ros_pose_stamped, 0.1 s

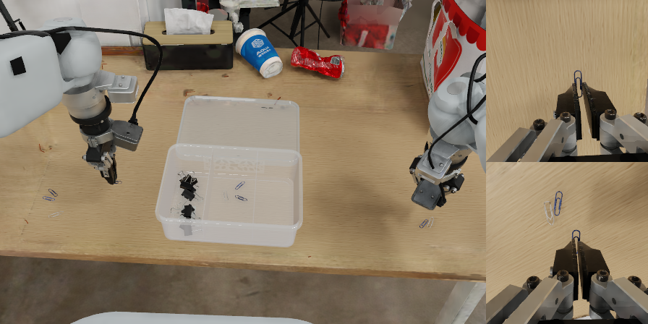R 637 -367 55, 22 -14 -97, 54 84 0, 6. L 624 248 96, 0 -2 -100, -100 4 0, 6. Camera 8 -15 865, 66 1 -75, 4 -100 1
right_pose: {position: {x: 0.6373, y: -0.3670, z: 0.0553}, orientation: {x: 0.277, y: 0.952, z: -0.036, w: 0.123}}
right_gripper: {position: 0.0059}
left_pose: {position: {x: 0.6239, y: 0.2481, z: 0.0957}, orientation: {x: 0.693, y: -0.721, z: 0.005, w: 0.006}}
left_gripper: {position: 0.0058}

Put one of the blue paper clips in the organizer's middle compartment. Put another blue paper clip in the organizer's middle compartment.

right_pose: {position: {x: 0.6373, y: -0.3576, z: 0.0585}, orientation: {x: 0.278, y: 0.952, z: -0.031, w: 0.122}}
right_gripper: {position: 0.0000}
left_pose: {position: {x: 0.6232, y: 0.2125, z: 0.1116}, orientation: {x: 0.691, y: -0.723, z: 0.007, w: 0.006}}
left_gripper: {position: 0.0000}
